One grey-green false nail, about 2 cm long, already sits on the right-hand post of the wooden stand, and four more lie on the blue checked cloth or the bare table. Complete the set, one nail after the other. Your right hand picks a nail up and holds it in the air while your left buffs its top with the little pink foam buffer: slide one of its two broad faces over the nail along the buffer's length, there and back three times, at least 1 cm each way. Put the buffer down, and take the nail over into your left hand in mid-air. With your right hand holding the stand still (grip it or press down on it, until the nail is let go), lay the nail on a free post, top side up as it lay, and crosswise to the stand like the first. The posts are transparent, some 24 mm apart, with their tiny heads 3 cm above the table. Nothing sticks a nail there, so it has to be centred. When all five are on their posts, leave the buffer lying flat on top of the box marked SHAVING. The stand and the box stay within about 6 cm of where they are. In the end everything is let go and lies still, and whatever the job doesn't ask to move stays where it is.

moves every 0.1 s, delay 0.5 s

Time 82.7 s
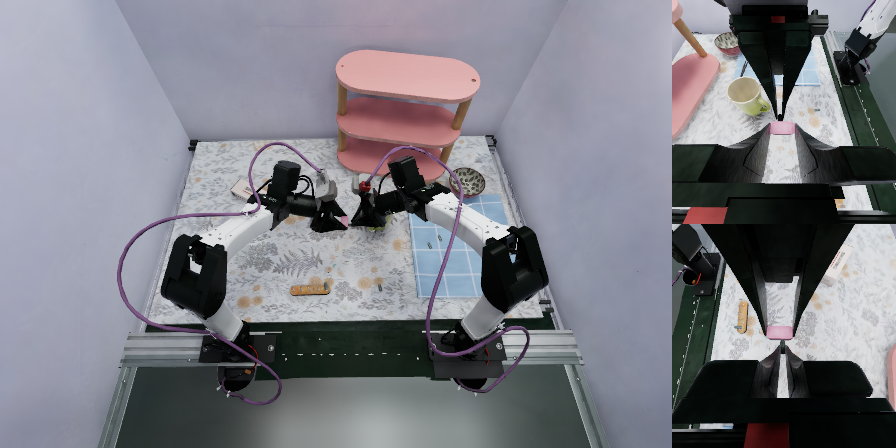C559 R507698368411545500501502600007 L506694368596528496497497400036

L501501503
L501501502
hold
hold
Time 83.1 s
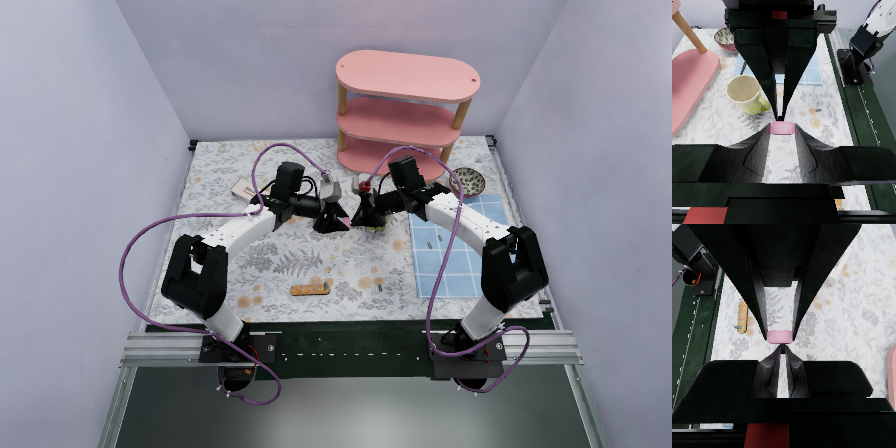C559 R507698368411545500501502600007 L507695368595531498499497400036

hold
L500502501500499501490
L500504500500499502490
L500504500
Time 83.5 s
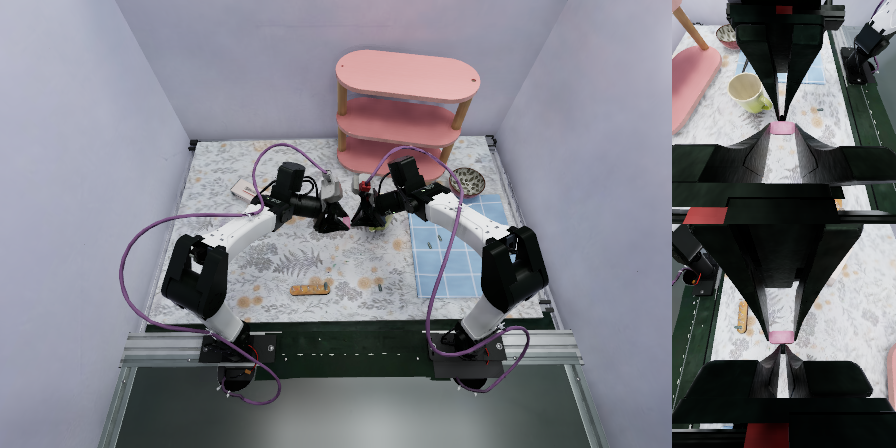C559 R507698368411545500501502600007 L507696369595532500501497400036

L500503500
L500503499
L499502499
L499502499
